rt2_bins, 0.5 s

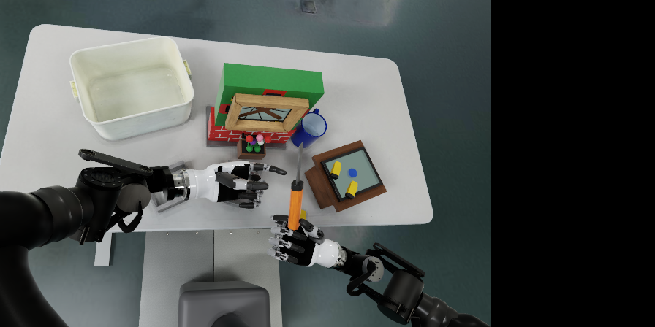R 265 -19 250, 52 25 82, 30 85 -44, 17, tips -63 125 174, -72 165 191, -67 123 143, -86 121 132, -107 126 124. L 337 16 247, -8 -74 67, 47 -61 -63, 83, tips 29 92 189, 28 204 194, 40 128 150, 61 130 141, 82 136 135. Camera 195 170 748, 31 -19 -93, 0 -98 20

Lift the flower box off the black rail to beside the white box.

0 128 128 128 128 128 128 255 128 128 128 128 128 128 128 128 128 128 128 128 128 128 128 140 128 109 103 190 147 10 128 128 128 128 128 128 128 128 128 128 128 128 128 128 128
